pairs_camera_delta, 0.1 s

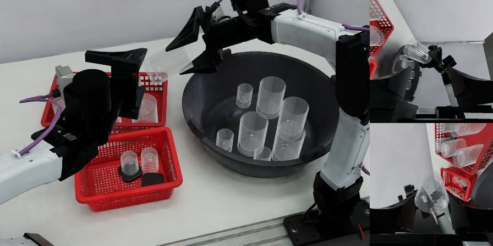R -15 -145 1016, -90 22 37, 42 66 63, 66. L -92 -102 915, 15 -66 74, 9 -73 -67, 91. Camera 885, 0 -69 -72

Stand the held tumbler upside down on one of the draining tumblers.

R: position x=-14 y=-24 z=-43 rotation rx=+3.2 ry=-9.8 rz=+6.2 grip=-41 | L: position x=-1 y=-8 z=-8 rotation rx=+2.8 ry=+2.2 rz=-4.3
